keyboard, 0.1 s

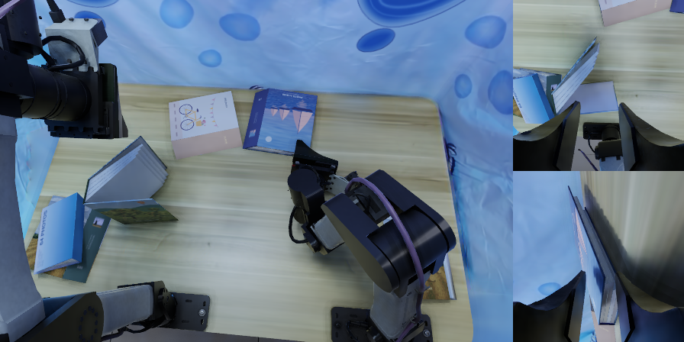R 81 696 330, 19 31 93, -6 95 -31, 32. L -254 420 243, 4 88 47, 100 0 -7, 42. Camera 723, -4 93 37, 100 4 0

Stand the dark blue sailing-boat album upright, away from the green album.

R> x1
